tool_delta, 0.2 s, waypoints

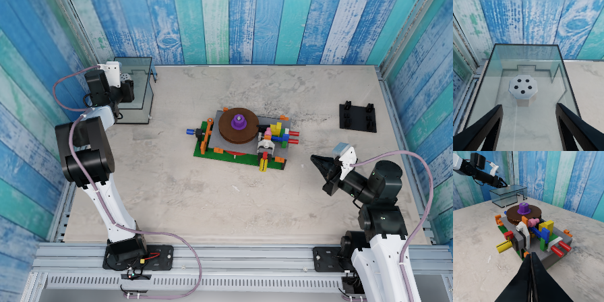R 225 737 392, -69 18 70, 72 0 70, 0. L -373 816 739, 3 45 89, 100 -4 -1, 55. Camera 949, -1 87 49, 100 2 0

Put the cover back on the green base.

R500500500500500500500 L512490504502507504501
